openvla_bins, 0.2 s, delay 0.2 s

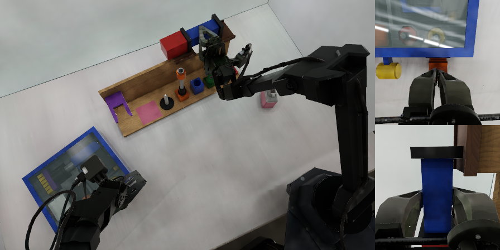R 44 -282 742, -33 -89 33, -1 35 94, 37. L -179 199 683, -8 24 97, 76 -62 22, 0. Camera 763, -1 -35 -94

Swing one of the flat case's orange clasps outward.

128 128 128 128 128 128 0 126 125 119 128 128 128 0
